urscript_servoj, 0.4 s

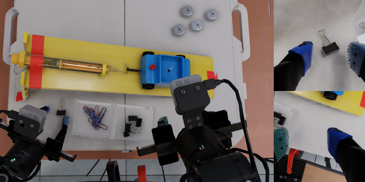R joints -6 23 -22 115 15 -13 -61, 234 -96 136, 43 14 -89, 26 -96 -3, 41. L joints 6 -24 22 70 -15 -10 -8, 245 152 27, 71 -31 -63, -41 -91 -1, 41. Camera 204 -35 638, 16 3 -99, 1 -100 -2
servoj([-0.1024, 0.3983, -0.3772, 2.0107, 0.2703, -0.2294, -1.0594]) # right
rq_move(149) # right
servoj([0.1131, -0.4118, 0.3769, 1.2294, -0.2562, -0.1811, -0.1411]) # left
rq_move(149) # left

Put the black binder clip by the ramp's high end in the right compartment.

servoj([-0.2488, 0.5770, -0.2116, 2.0163, 0.4465, -0.0349, -0.8348]) # right
rq_move(151) # right
servoj([0.1118, -0.4100, 0.3787, 1.2278, -0.2556, -0.1800, -0.1422]) # left
rq_move(148) # left
